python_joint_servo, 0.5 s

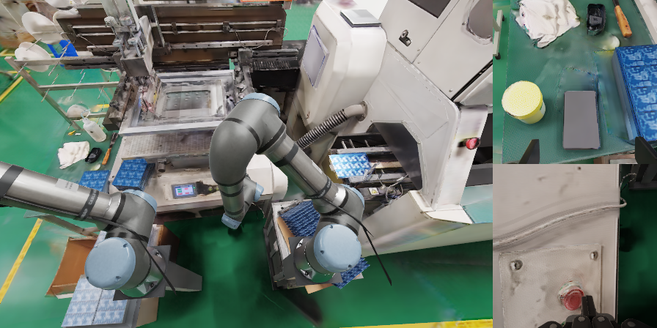R joints -32 -146 -126 12 77 142, 418 -3 -15, 27 2 -96, -96 -7 -27, 1. L joints -4 -130 -101 -39 55 90, 324 904 178, 57 -4 -82, -7 -100 0, 87. Camera -92 -32 998, 55 -6 -83, -7 -100 2
right.servo_j([-0.561, -2.544, -2.208, 0.205, 1.346, 2.486])
right.gripper.move(0.001)
left.servo_j([-0.062, -2.268, -1.766, -0.682, 0.956, 1.574])
left.gripper.move(0.087)

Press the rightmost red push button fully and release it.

right.servo_j([-0.573, -2.555, -2.190, 0.200, 1.350, 2.474])
right.gripper.move(0.000)
